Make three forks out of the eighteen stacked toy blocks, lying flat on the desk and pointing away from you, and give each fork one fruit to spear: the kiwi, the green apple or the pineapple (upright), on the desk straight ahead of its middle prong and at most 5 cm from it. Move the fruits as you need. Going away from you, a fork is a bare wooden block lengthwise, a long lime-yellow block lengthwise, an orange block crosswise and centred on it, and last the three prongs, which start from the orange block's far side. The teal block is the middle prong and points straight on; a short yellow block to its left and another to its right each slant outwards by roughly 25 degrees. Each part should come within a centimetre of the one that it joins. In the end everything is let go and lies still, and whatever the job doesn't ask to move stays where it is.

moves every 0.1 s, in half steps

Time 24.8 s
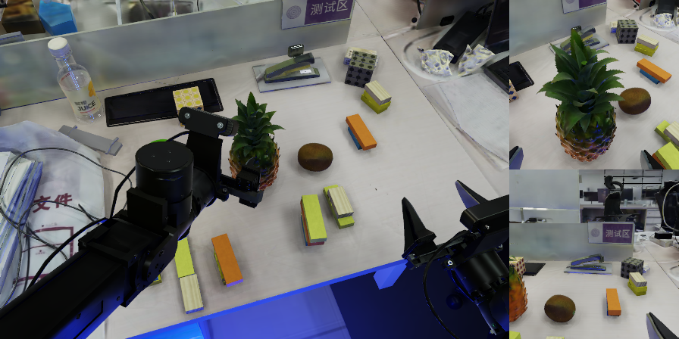C555 R563633337467493594594501533088 L490630352536538585592500461070

hold
hold
L505504514
L510510525
L521524553
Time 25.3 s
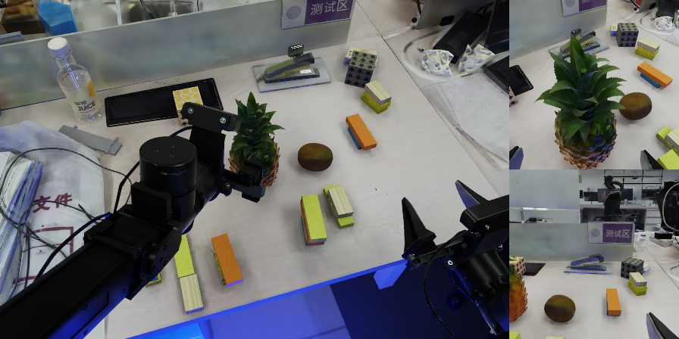C555 R563633337467493594594501533088 L492630356536537585592500461070

L528536572
L532540579
L535538578
L530530566
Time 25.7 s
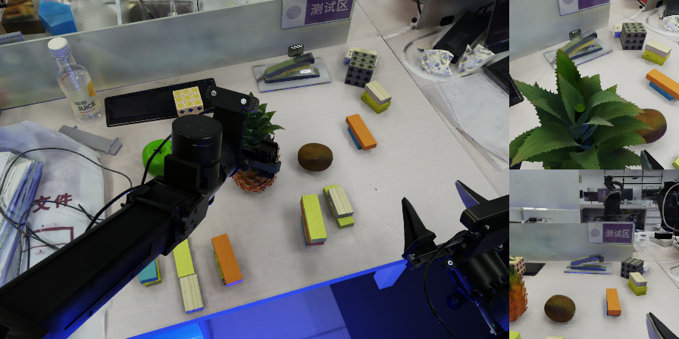C555 R563633337467493594594501533088 L497637370536538585592500462070

L523526554
L517518538
L512518526
L507514512498502501469
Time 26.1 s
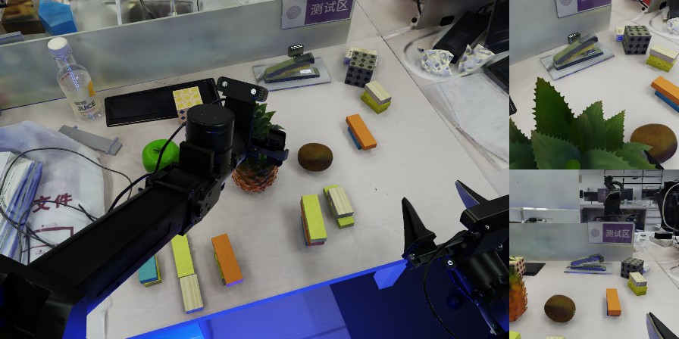C555 R563633337467493594594501533088 L500640377536537586592500462064

L503510505498502501469
L500508500498502501482
L500508500
L502510499
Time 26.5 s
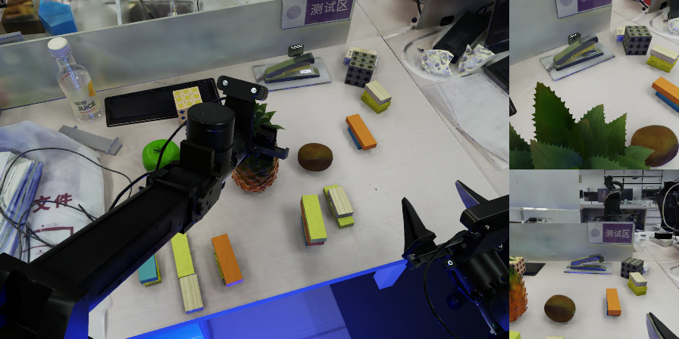C555 R563633337467493594594501533088 L500640378536537586592500462040

L502510499
L502510499
L502510499498502501460
L502510499498502501460
L501508498500502500475
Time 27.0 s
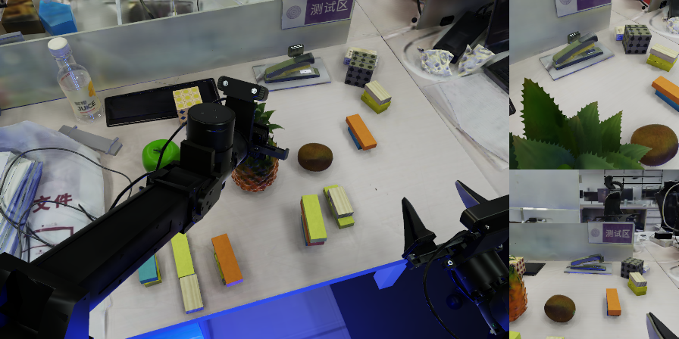C555 R563633337467493594594501533088 L500640378536537586592500461013

L501506498500502500487
L500504500500502500488
L500506500498502501488
L500492500
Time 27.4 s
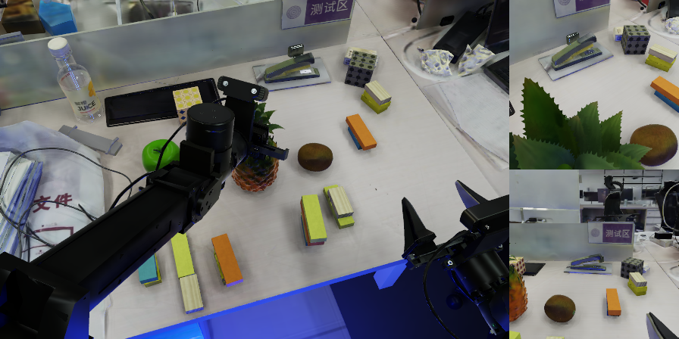C555 R563633337467493594594501533088 L500640378536538585592500461013

L501478498
L498456508500498500490
L495434517
L490430543505494497490
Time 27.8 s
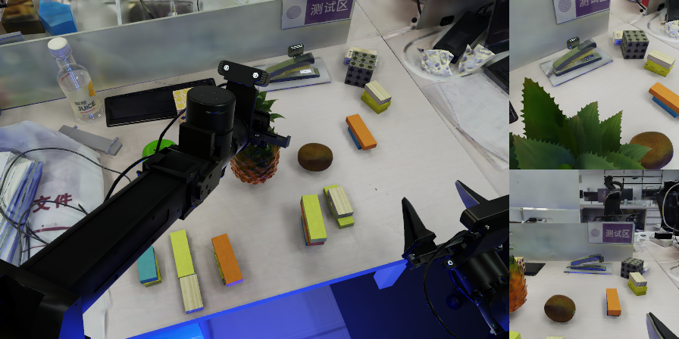C555 R563633337467493594594501533088 L501632380536538585592500461013

L483450562502492499490
L479484575498490499490
L477504583498490501490
L481520568500492500490
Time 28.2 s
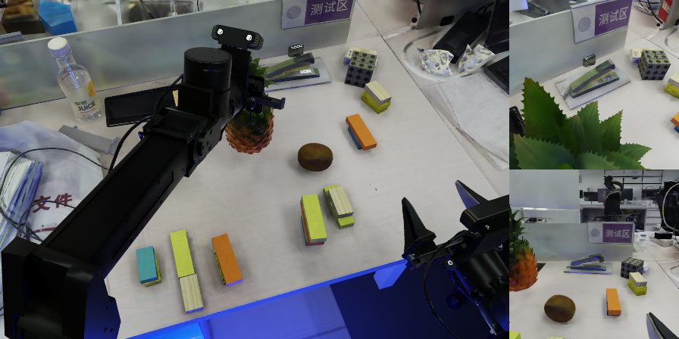C555 R563633337467493594594501533088 L497630395532538587594500466013

L484532550500494500490
L493538527
L496538514
L498524506
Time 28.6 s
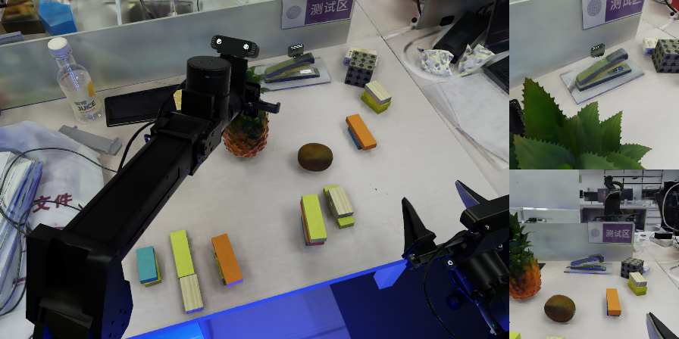C555 R563633337467493594594501533088 L496640399530540587595500467013

L498514506505498497490
L499504504
hold
hold
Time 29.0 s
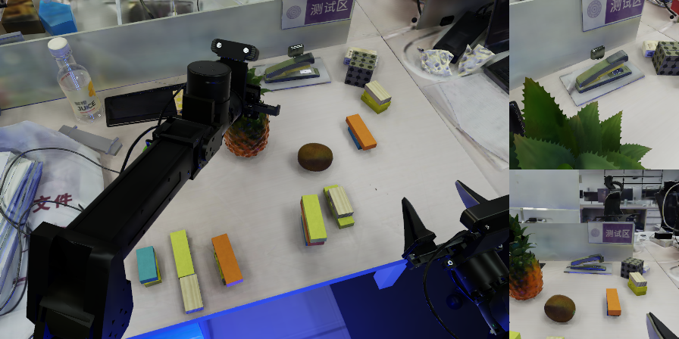C555 R563633337467493594594501533088 L496640399530538587595500467013

hold
hold
hold
hold
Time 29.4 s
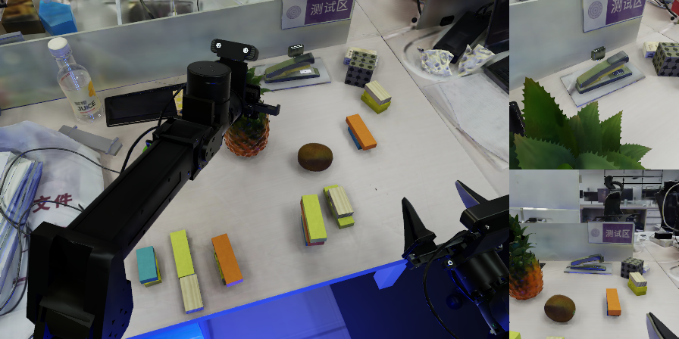C555 R563633337467493594594501533088 L496640400530538588595499468013

R484508500492502498460 L498502501500500500540
R469514500485504494460 L498502499500500500540
R444526501462510486472 L498502499500500500540
R427536503441518480491 L498496501502500501520
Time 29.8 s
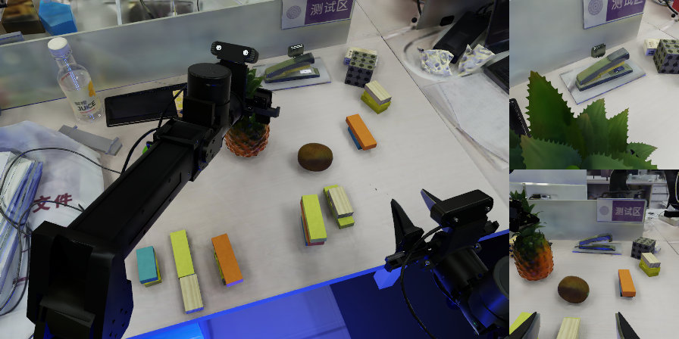C555 R553637336467512593594501534048 L496641399530539587595499468057

R415544500421526476500 L499494502502500501507
R415550500409530475500 L499494502
R418556496406528478500 L498494501
R424564490410524481500 L498494499
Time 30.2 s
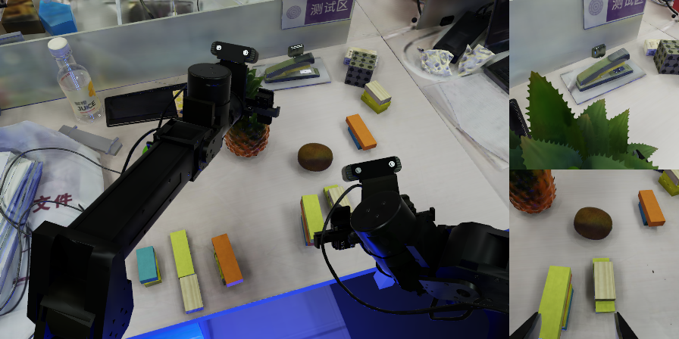C555 R534646338486565575598499519047 L496641399530538587595499468061

R441558490428518489500 L494488486
R457552492446514492500 L488480470
R482540499466508495500 L478462438502498501526
R495530503480506497500 L470442413504496499526
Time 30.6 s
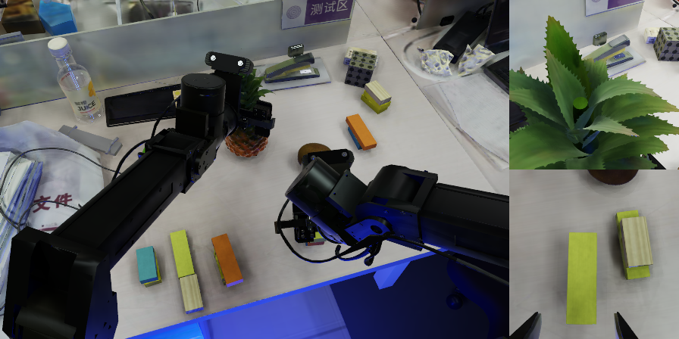C555 R526655338494585552599499512047 L493641391528542586595500469079

R504514501490502497500 L462446388504492499515
L460460375502488499500
R503498497 L457476368500482500500
R503498497 L457484368498480499500
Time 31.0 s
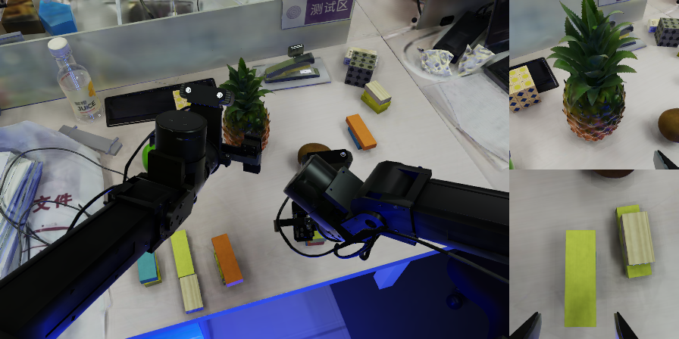C555 R526657338495586550599499511047 L485636366521543588597500477087

R503498497 L455490367496476499500
L454496367494474500500
L448504365492474500500
L443510366490472499500
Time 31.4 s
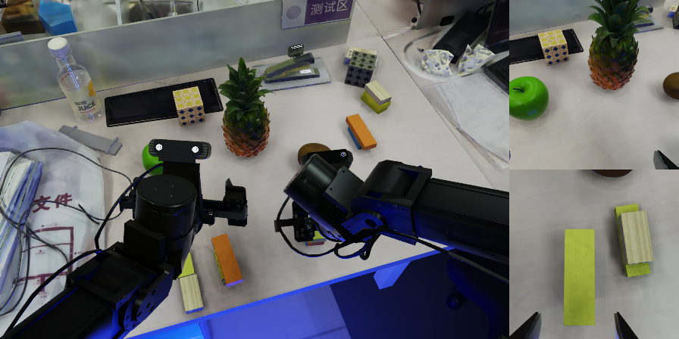C555 R526656338495587550599499511047 L476635340507546589600500492087

L432514371490472499500
L422516375489470501500
L408518383489470501500
L400520390487472501500
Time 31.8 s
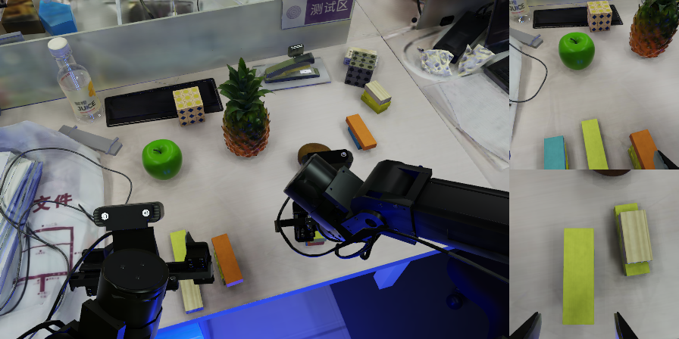C555 R526656338495587550599499511047 L462637317493550586600499509087

L388522401487474501500
L382524409489476501500
L390522426489482501500
L401520438489488501500
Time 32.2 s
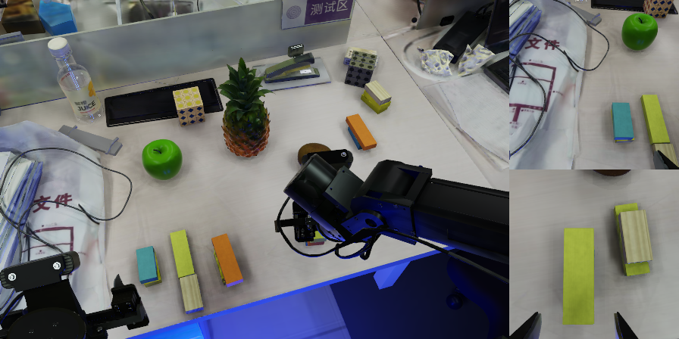C555 R526656338495587550599499511047 L440639301480553582597498525087

L423518456491494504500
L439518467491498504500
L460514479493502502500
L475510485496504501500
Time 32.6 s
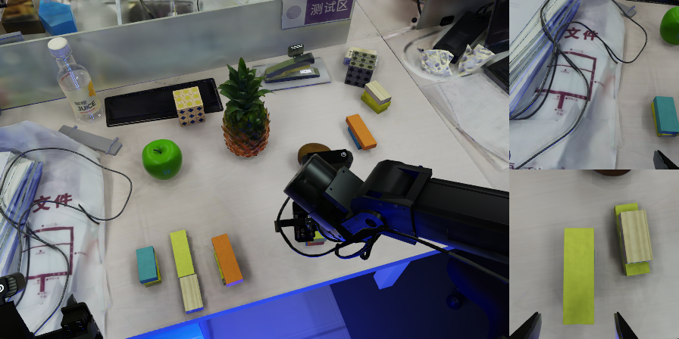C555 R526656337495587550599499511047 L428641295475555580595499530087

L492506492496506501500
L501504496496506501500
L504504499
hold
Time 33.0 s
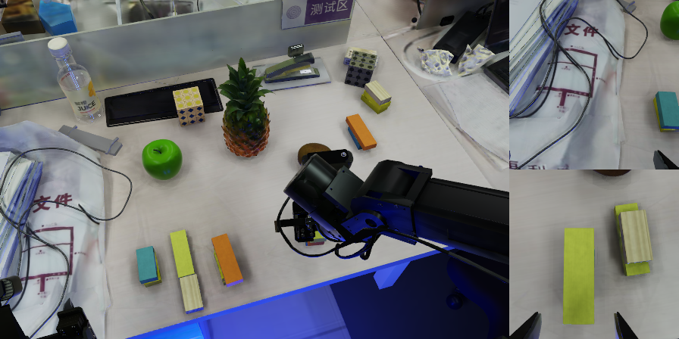C555 R526656337495587550599499511047 L427642294477556579596499529087

hold
hold
R497516512
R496532524
R495552534
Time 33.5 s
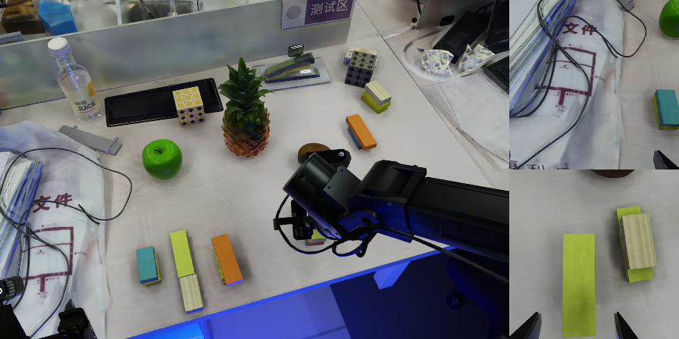C555 R526660340495587550599499511047 L427642294477557579596500528087

R494564538
R493552531
R493536525
R494518513501498502494
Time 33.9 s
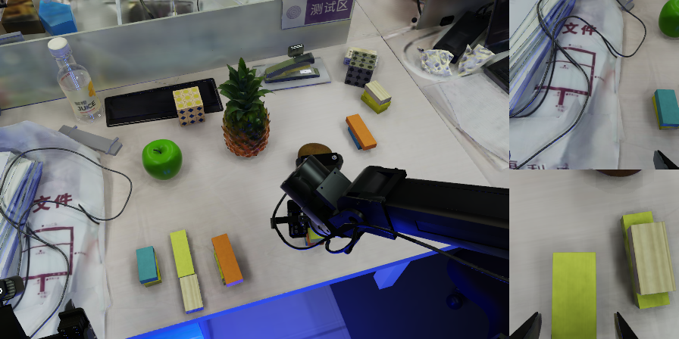C555 R525668345495587550599499511046 L427642294477557579596500527087

R498510506500500500494
R499506502
R501504502
R502504501
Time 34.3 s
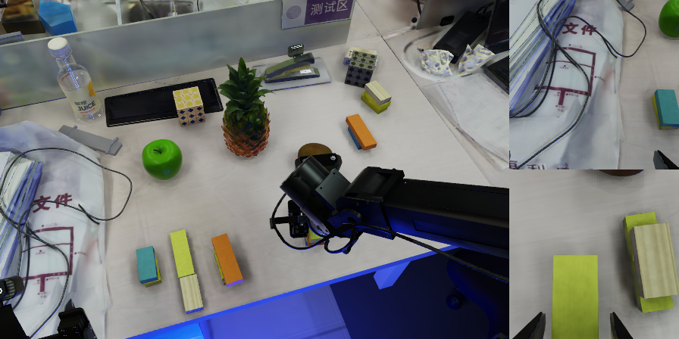C555 R525669345495587549599499511042 L427642294477557579596500528087

hold
R502504501500500500474
R501504502500500500474
R501504502500500500485
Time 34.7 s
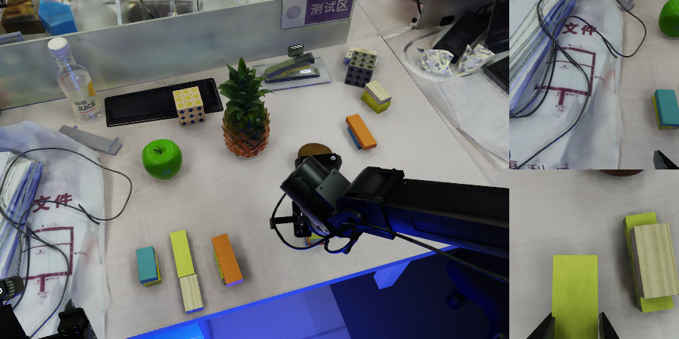C555 R525669345495587549599500511028 L427642294477557579596500528087

R501502502500500500488
R502502501500500500488
R502504501500500500488
R503488503
R505470504
R535472516501496498490
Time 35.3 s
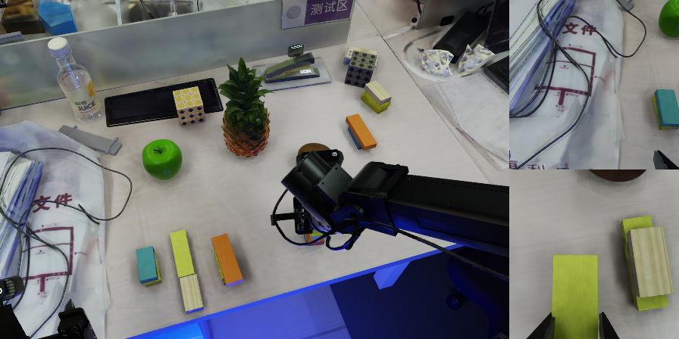C555 R526665346494587549599500511028 L427642294477557579596500528087

R563484528501494498490
R600510544501486496490
R612526552501476498490
R602534551502474499490
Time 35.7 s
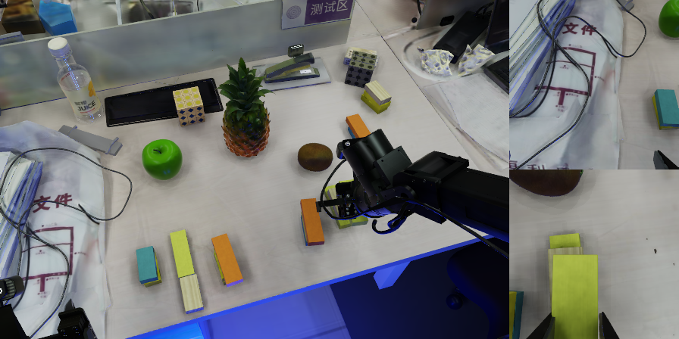C555 R546668353493588548599499517028 L427642294477557579596500528087

R587536547504474499490
R551542533504480501490
R530550521504486501490
R506546510501492502490
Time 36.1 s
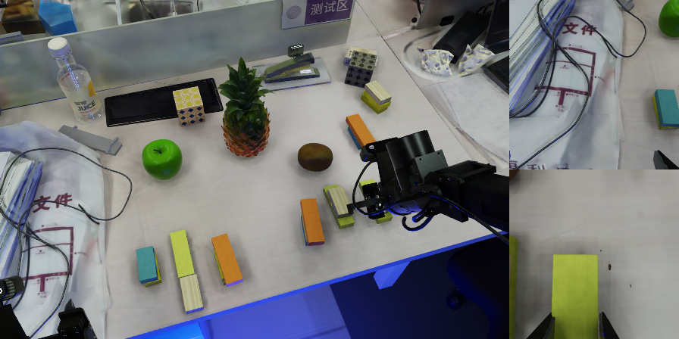C555 R556676358488587547597499526028 L427642294477557579596500528087

R502536507
R496516507
R499508504
R499502504
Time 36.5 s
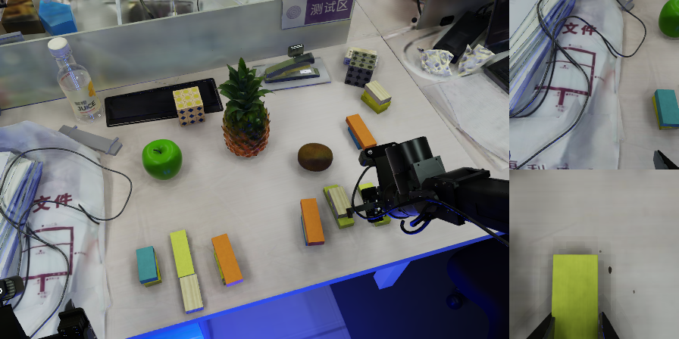C555 R556679359488587548596499526028 L427642294477557579596500527087

hold
R500504500
R500504500
R499504502
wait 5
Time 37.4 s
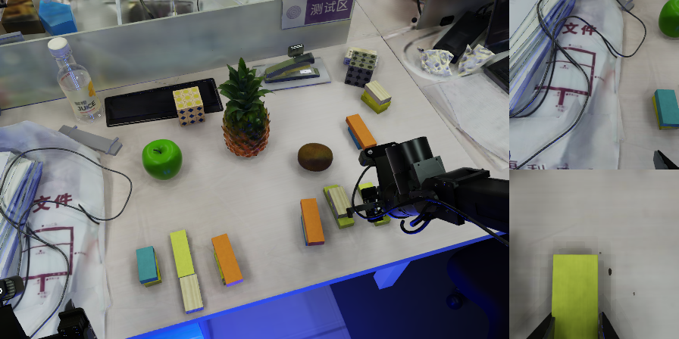C555 R556679359487587548596499527028 L427642294477557579596500527087

hold
hold
hold
R501500498500500500514
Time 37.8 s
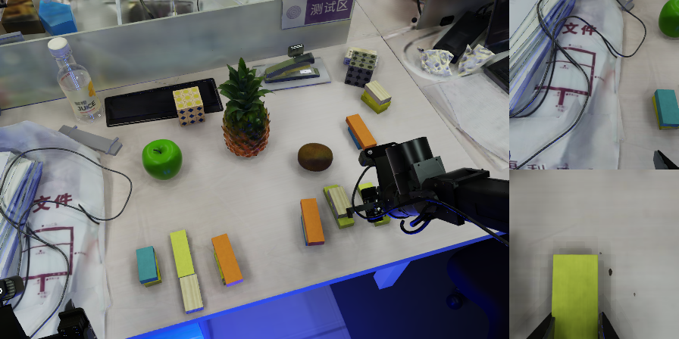C555 R556679359487587548596500527029 L427642294477557579596500527087

R501500498500500500509
R500500500500500500505
hold
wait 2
R502484492
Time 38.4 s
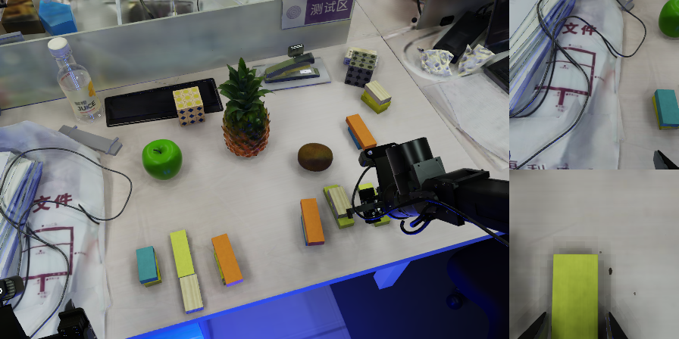C555 R556679359487587548596500527036 L427642294477557579596500527087

R505470483
R494444467500502500510
R483426456498504499510
R458428457498506499506
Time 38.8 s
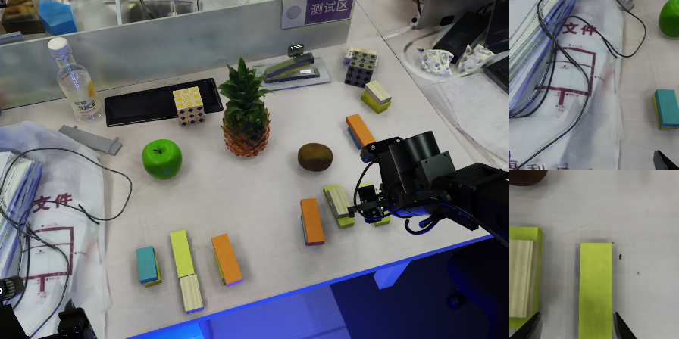C555 R553668353486586549596500528045 L427642294477557579596500527087

R446444462497510497500
R445468474497510497500
R454482487499510498500
R475504499499510498500
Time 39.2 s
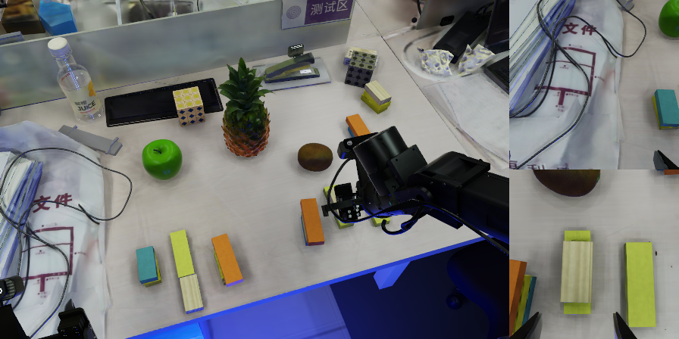C555 R542662350487587548597500525046 L427642294477557579596500527087

R492514506499508498500
R502510509
R500502506
R503498505
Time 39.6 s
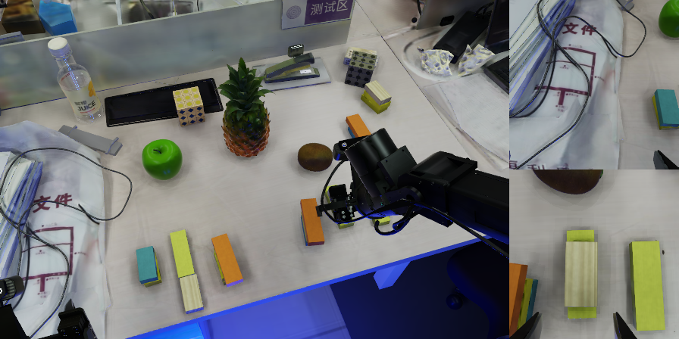C555 R541664350489587548597500523046 L427642294477557579596500527087

R503498503
R503498503
R503498503
R503498503
R503498503
R503498503
hold
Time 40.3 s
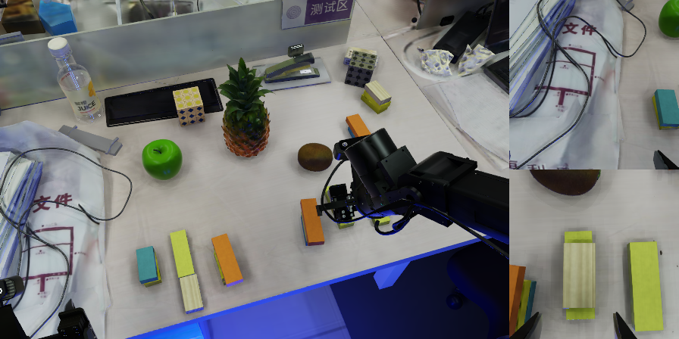C555 R541664350490587548597499523046 L427642294477557579596500527087

hold
hold
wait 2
R495516509
R492532521
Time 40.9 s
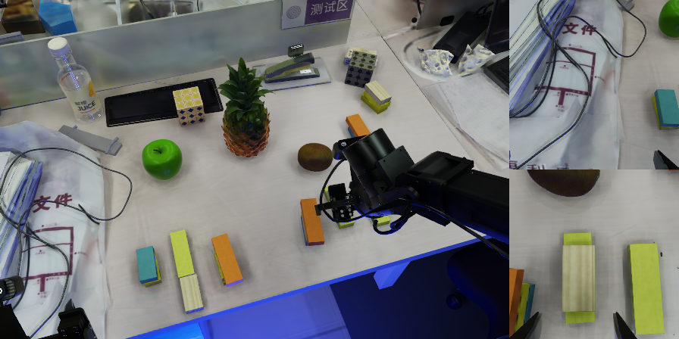C555 R541665352490587548598499522046 L427642294477557579596500527087

R490550530
R490560537
R492548529
R492532521
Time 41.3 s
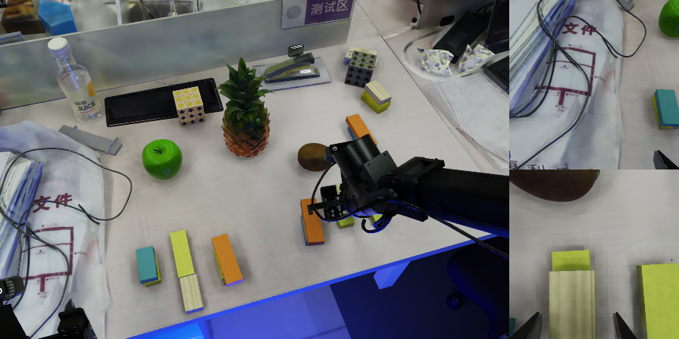C555 R540675357491587548598498521046 L427642294477557579596500527087

R493514511501496502496
R497508503
R499504498
R499504498
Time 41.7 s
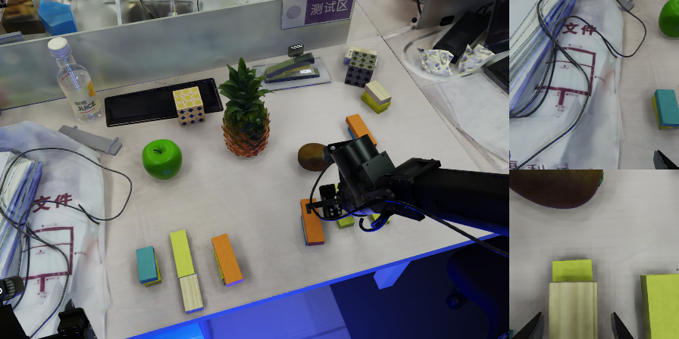C555 R539676358491587549598498522042 L427642294477557579596500527087

R499504496
R499504496
R499504498499498502473
R499502498499498502473
R499502498499498502484
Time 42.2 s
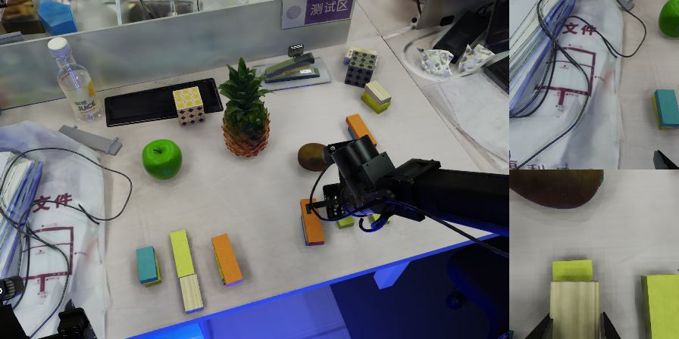C555 R539676358490586549598499522029 L427642294477557579596500527087

R499502496498498501487
R499502496498498501487
R499502496498498501487
R499484496
R499466496
R487438480
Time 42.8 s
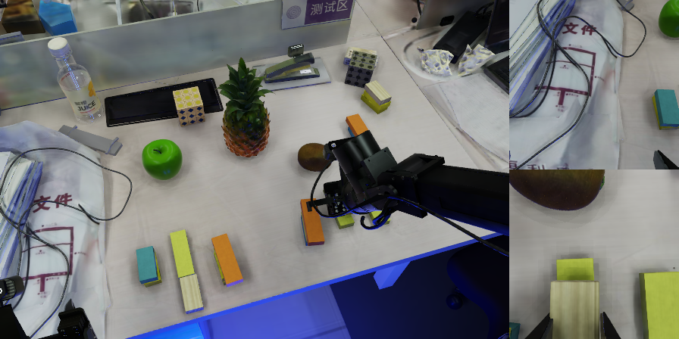C555 R539672358490587548598499522029 L427642294477557579596500527087

R473424463500496500490
R445440427
R431460402498498499490
R421490387498498499490
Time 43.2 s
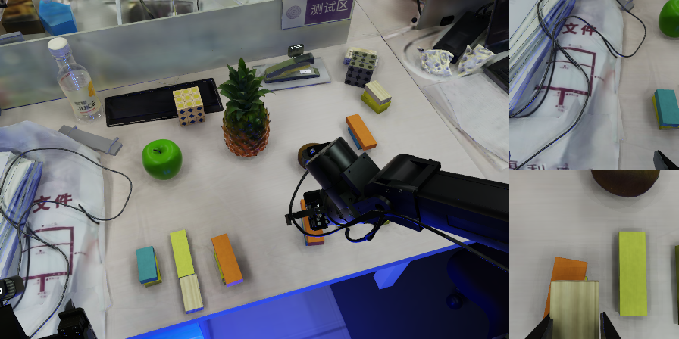C555 R526662343487587548596500528029 L427642294477557579596500527087

R423506394500500500490
R438538417
R455562438
R477572469502506501490
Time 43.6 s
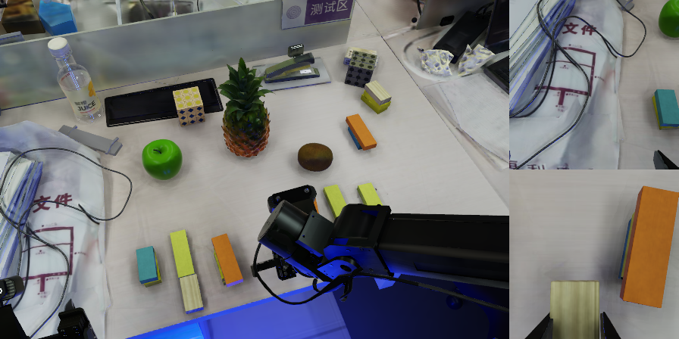C555 R515670327487587547596499529029 L427642294477557579596500527087

R489568489
R497548503
R496532505
R498514506
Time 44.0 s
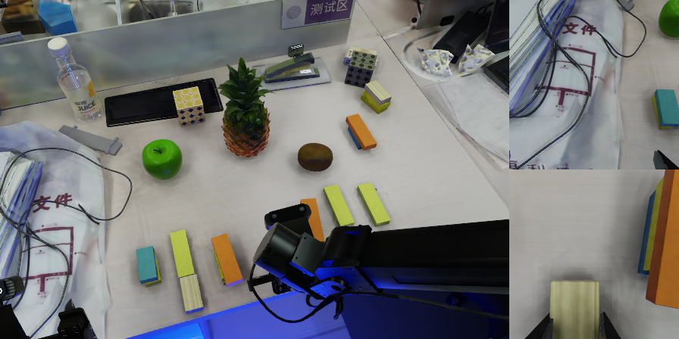C555 R514679327486587547596500528029 L427642294477557579596500527087

R501506504
R503502503
R503502503
R503500503
R503500503
R503500503
R505500504
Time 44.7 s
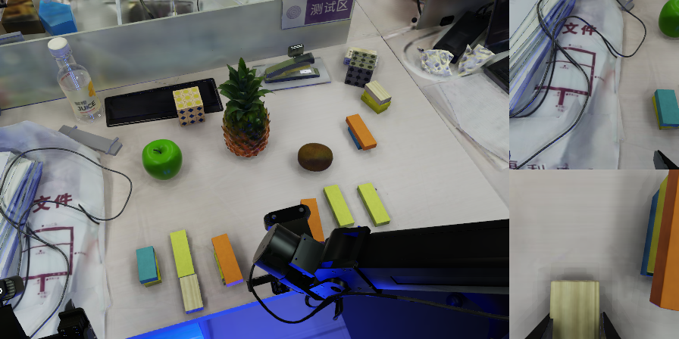C555 R513679327486587548596500528029 L427642294477557579596500527087

R505500504
hold
hold
hold
hold
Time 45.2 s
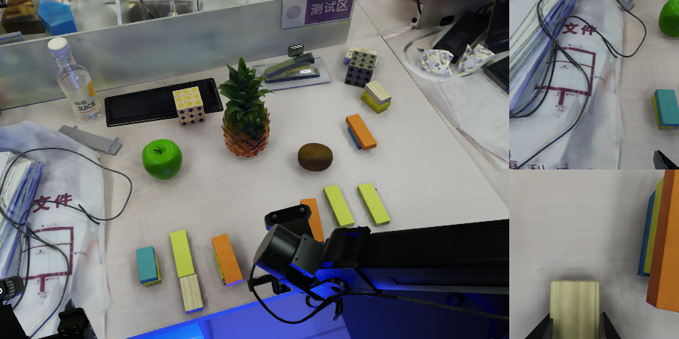C555 R514679327487587548596500527029 L427642294477557579596500527087

hold
hold
hold
R500500500500500500514
R500500500500498500508
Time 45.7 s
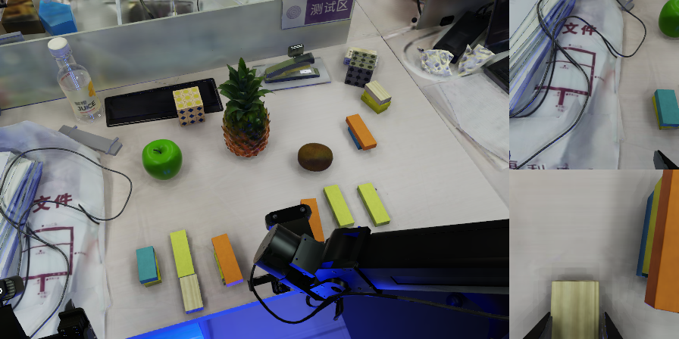C555 R514679327487587548596499527035 L427642294477557579596500527087

hold
hold
hold
hold
